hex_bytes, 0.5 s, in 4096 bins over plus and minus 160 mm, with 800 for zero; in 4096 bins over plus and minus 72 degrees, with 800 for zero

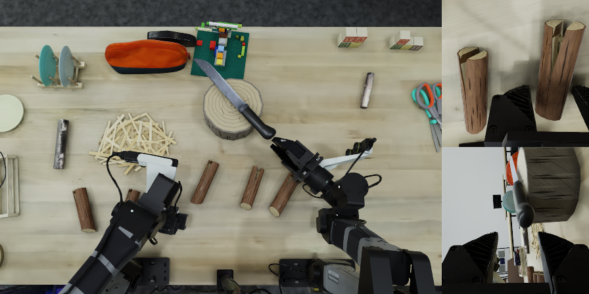R 141 754 152, -70 12 70, 10 99 -7, 53. L -159 857 -31, 0 100 0, 98 0 -19, 58. Camera 870, 0 98 19, 100 0 0

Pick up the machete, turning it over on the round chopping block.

8078007FA8058088036BA800800800800800800629
